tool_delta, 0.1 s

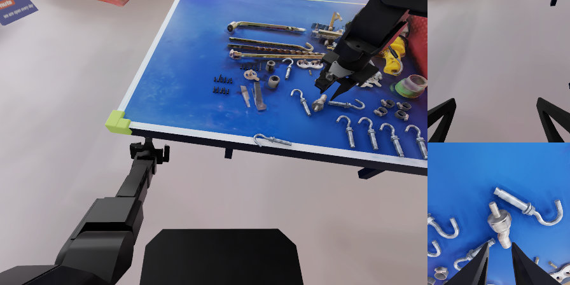R 298 365 357, 1 100 0, -61 1 79, 28. L -257 696 386, -11 55 83, 98 18 1, 99. Base. Camera 407, 0 87 50, 100 0 0

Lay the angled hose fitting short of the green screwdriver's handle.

R500501498500500500501 L500500500500500500500 B500500500
